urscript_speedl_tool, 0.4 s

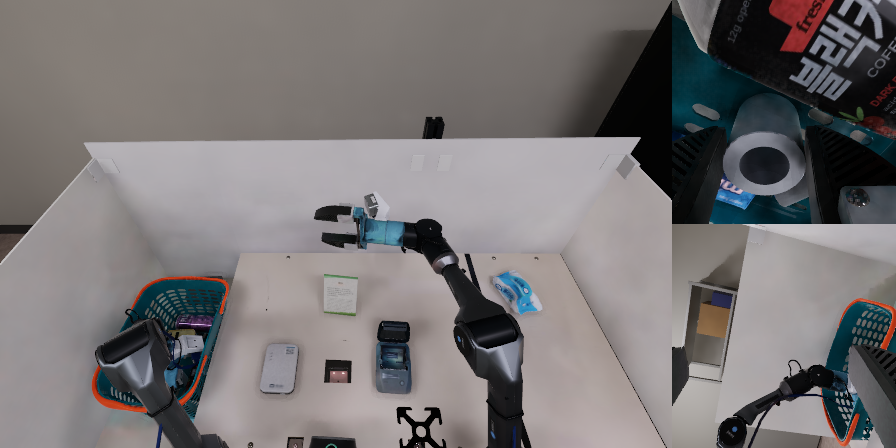R -46 602 586, -98 5 20, 10 96 24, 94. L -492 1029 402, -4 100 -5, 43 -2 -90, 44. Camera 1074, -2 71 70, 100 3 0

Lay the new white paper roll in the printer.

speedl(in_tool([0.000, 0.000, 0.000, 0.00, 0.00, 0.00]), a=5) # right
rq_move(0) # right
speedl(in_tool([0.015, -0.031, -0.187, 0.16, 0.09, -0.24]), a=5) # left
rq_move(255) # left
